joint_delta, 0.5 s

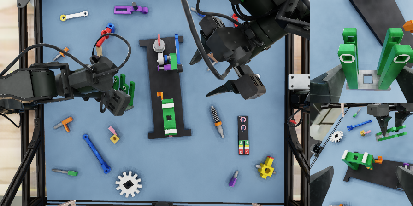R joints -27 89 80 -52 -46 -28, 53 -91 254, -50 62 -61, 87 39 -31, 80. L joints 8 83 47 -26 7 -49, 26 127 93, -6 -50 -86, -55 -70 45, 60. Camera 4 2 697, -2 3 -100, 0 -100 -3

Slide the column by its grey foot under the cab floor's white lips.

L323522509728305784459
